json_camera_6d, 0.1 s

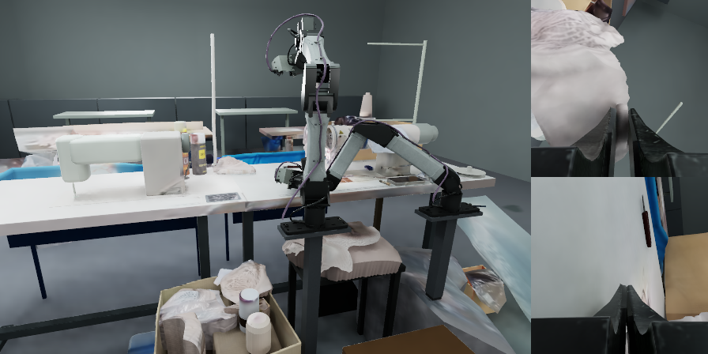R 130 6 1409, -46 -13 88, 19 -98 -5, 0. L 164 -417 1261, -6 10 99, -22 -97 9, 9. Camera 438, 0 -96 -29
{"right": {"position": [0.130, 0.006, 1.409], "rotation": [-0.868, -0.142, -0.475, 0.187, -0.981, -0.048], "gripper": 0.000}, "left": {"position": [0.164, -0.417, 1.261], "rotation": [-0.974, 0.214, -0.077, -0.221, -0.972, 0.085], "gripper": 0.009}}

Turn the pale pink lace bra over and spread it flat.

{"right": {"position": [0.158, -0.018, 1.411], "rotation": [-0.851, -0.181, -0.493, 0.246, -0.967, -0.071], "gripper": 0.000}, "left": {"position": [0.149, -0.410, 1.250], "rotation": [-0.977, 0.211, -0.035, -0.212, -0.977, 0.014], "gripper": 0.000}}
